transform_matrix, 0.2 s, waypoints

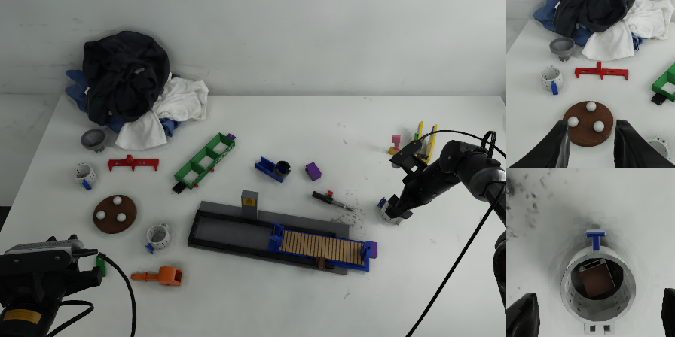R 417 -317 63, 14 11 -98, 64 -77 1, 65. L 236 318 258, 91 12 -40, 11 -99 -4, 25. Camera 18 25 774, 57 0 -82, 0 -100 0
right matrix: 0.757 0.638 0.142 0.417 0.628 -0.770 0.110 -0.317 0.180 0.006 -0.984 0.063; gripper: 0.065
left matrix: 0.398 0.109 0.911 0.236 0.005 -0.993 0.117 0.318 0.917 -0.042 -0.396 0.258; gripper: 0.025

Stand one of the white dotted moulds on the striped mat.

right matrix: 0.744 0.657 0.125 0.415 0.648 -0.754 0.106 -0.318 0.165 0.002 -0.986 0.053; gripper: 0.067
left matrix: 0.397 0.111 0.911 0.236 0.005 -0.993 0.119 0.318 0.918 -0.043 -0.394 0.258; gripper: 0.026
